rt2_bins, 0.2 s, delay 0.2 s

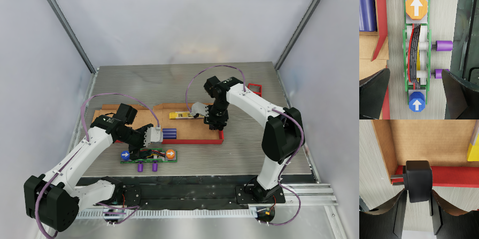R 294 -150 100, -6 14 -99, 100 -4 -7, 31. L 174 173 116, -1 -56 -83, -100 -1 1, 80. Camera -112 24 853, 50 1 -87, -1 -100 -2

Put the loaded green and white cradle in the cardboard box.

0 127 130 126 128 128 128 255 128 128 128 128 128 128 35
